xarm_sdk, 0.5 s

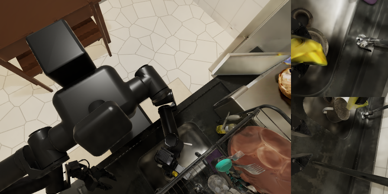R 253 -205 173, 68 32 -67, 42 -91 0, 36. L 417 125 106, 46 2 -89, 30 -94 14, 44. Camera 198 63 1181, -25 17 -95, 57 82 0
right.set_servo_cartesian([252.8, -204.7, 173.4, -179.8, -48.2, 24.9])
right.set_gripper_position(300)
left.set_servo_cartesian([416.8, 125.4, 106.0, 171.2, -26.0, 21.8])
left.set_gripper_position(364)

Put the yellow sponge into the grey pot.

right.set_servo_cartesian([252.9, -204.8, 173.3, -179.8, -48.2, 24.9])
right.set_gripper_position(301)
left.set_servo_cartesian([430.7, 120.3, 106.5, 170.7, -24.0, 22.0])
left.set_gripper_position(308)
